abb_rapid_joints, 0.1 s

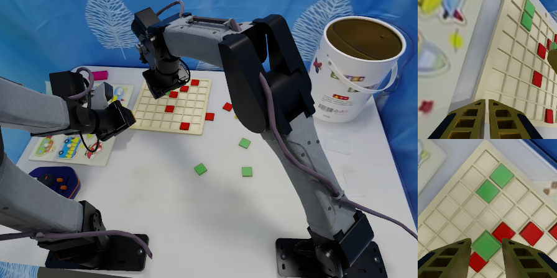R joints 42 138 117 -47 2 4, 419 141 47, 30 25 -92, 61 -80 -1, 32. L joints 14 89 31 2 28 -17, 328 232 20, 58 -33 -74, 20 -83 52, 2. Camera -79 -21 555, 55 5 -84, 4 -100 -4
T_ROB_R: MoveAbsJ [41.9,137.6,117.4,-46.9,1.7,4.4], vmax, fine, tool0;
T_ROB_R: g_MoveTo 31.9;
T_ROB_L: MoveAbsJ [13.7,89.4,31.0,1.6,27.9,-16.7], vmax, fine, tool0;
T_ROB_L: g_MoveTo 1.9;

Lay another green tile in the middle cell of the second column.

T_ROB_R: MoveAbsJ [44.4,143.0,126.6,-50.8,2.6,5.3], vmax, fine, tool0;
T_ROB_R: g_MoveTo 27.2;
T_ROB_L: MoveAbsJ [13.6,89.6,31.0,0.9,27.3,-16.6], vmax, fine, tool0;
T_ROB_L: g_MoveTo 2.0;
